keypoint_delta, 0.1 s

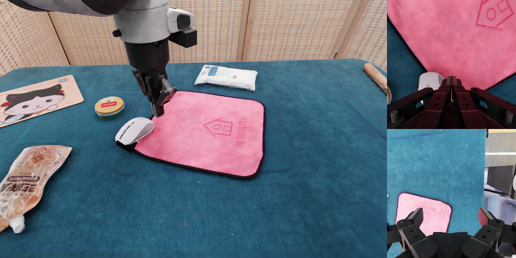R 234 24 226, -1 100 3, -2 3 -100, 85. L -84 273 368, 0 100 0, 66 0 -75, 1. Camera 353, -1 67 74, 100 2 0

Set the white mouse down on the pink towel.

L499499500526500470473500531
